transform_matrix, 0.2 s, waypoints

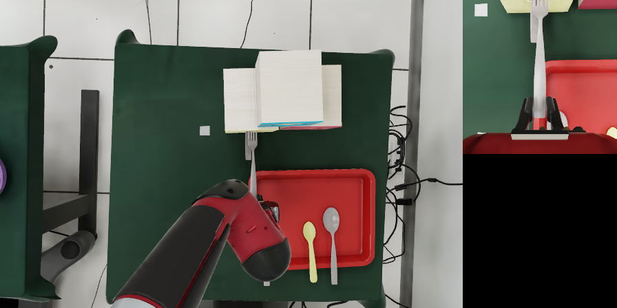R 540 -32 101, 27 0 -96, 0 -100 -1, 15. Camera 666 35 1050, -2 -1 -100, -1 -100 1
matrix: 0.963 -0.004 0.269 0.540 -0.006 -1.000 0.005 -0.032 0.269 -0.006 -0.963 0.101; gripper: 0.015

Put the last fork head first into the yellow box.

matrix: 0.961 0.014 0.276 0.578 0.014 -1.000 0.000 -0.029 0.276 0.004 -0.961 0.094; gripper: 0.000
